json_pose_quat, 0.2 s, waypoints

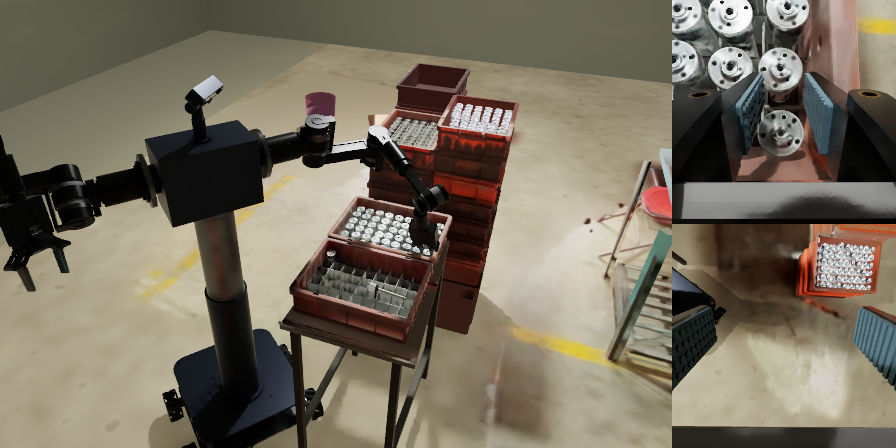R 354 -490 478, 32 2 -95, 61 -77 19, 84. L 343 705 112, -28 41 -87, 79 61 4, 28. Base. Head 45 42. Camera 1498 -351 1279, -72 41 -56, 50 87 0
{"right": {"position": [0.354, -0.490, 0.478], "rotation": [0.046, 0.927, 0.338, 0.155], "gripper": 0.084}, "left": {"position": [0.343, 0.705, 0.112], "rotation": [0.223, -0.421, -0.869, -0.130], "gripper": 0.028}, "base": [0.000, 0.000, 0.000], "head": [0.786, 0.733]}

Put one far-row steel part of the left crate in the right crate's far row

{"right": {"rotation": [0.046, 0.927, 0.338, 0.154]}, "left": {"position": [0.345, 0.703, 0.102], "rotation": [0.222, -0.425, -0.868, -0.130], "gripper": 0.029}, "head": [0.783, 0.732]}
